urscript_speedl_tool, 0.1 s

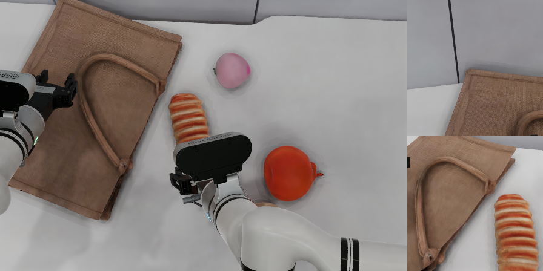R -7 849 213, -23 83 50, 96 10 27, 59. L -252 846 371, 11 63 77, 99 1 -15, 39. Camera 932, 0 95 30, 100 0 0

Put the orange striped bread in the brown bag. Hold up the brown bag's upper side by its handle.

speedl(in_tool([-0.015, 0.019, 0.039, -0.06, -0.03, 0.00]), a=5) # right
rq_move(0) # right
speedl(in_tool([-0.008, 0.031, 0.035, -0.03, -0.03, 0.03]), a=5) # left
rq_move(91) # left
